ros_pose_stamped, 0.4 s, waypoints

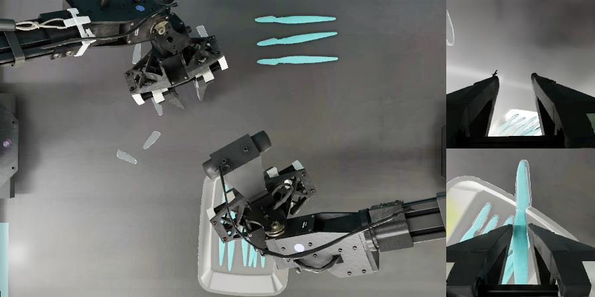R -56 -37 106, 30 16 -94, 49 -87 1, 9. L 85 67 50, -37 -16 -92, 40 -92 0, 27. Camera -12 -9 870, 1 2 -100, 1 -100 -2
right_pose: {position: {x: -0.0562, y: -0.0366, z: 0.1064}, orientation: {x: -0.952, y: -0.252, z: -0.167, w: 0.041}}
right_gripper: {position: 0.0089}
left_pose: {position: {x: 0.0852, y: 0.0673, z: 0.0505}, orientation: {x: 0.959, y: 0.198, z: -0.199, w: 0.042}}
left_gripper: {position: 0.0273}

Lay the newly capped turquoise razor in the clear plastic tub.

right_pose: {position: {x: -0.1018, y: -0.0387, z: 0.1028}, orientation: {x: -0.983, y: -0.032, z: -0.181, w: 0.001}}
right_gripper: {position: 0.0000}
left_pose: {position: {x: 0.1072, y: 0.0640, z: 0.0504}, orientation: {x: 0.979, y: -0.036, z: -0.203, w: -0.009}}
left_gripper: {position: 0.0324}
